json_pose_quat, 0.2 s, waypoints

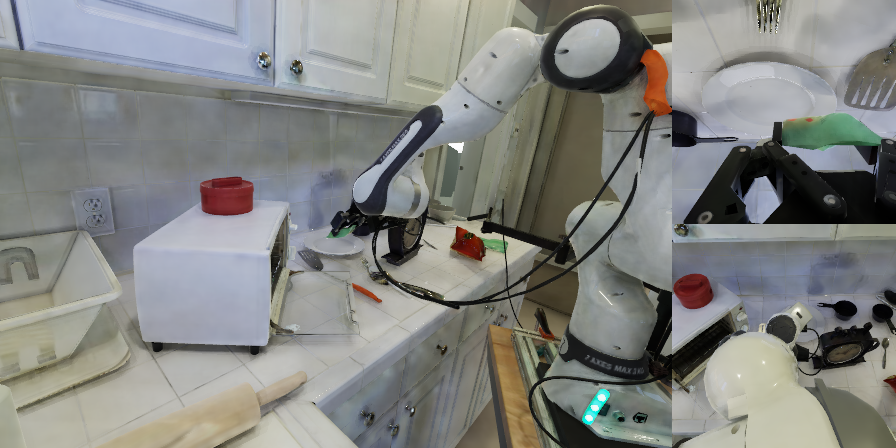R 592 -238 105, 53 -32 -79, 50 87 -2, 69. Camera 327 658 424, 29 -91 -30, -94 -33 7
{"arm": {"position": [0.592, -0.238, 0.105], "rotation": [0.313, 0.240, 0.914, -0.095], "gripper": 0.069}}

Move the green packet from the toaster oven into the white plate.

{"arm": {"position": [0.616, -0.283, 0.095], "rotation": [0.340, 0.310, 0.879, -0.122], "gripper": 0.030}}
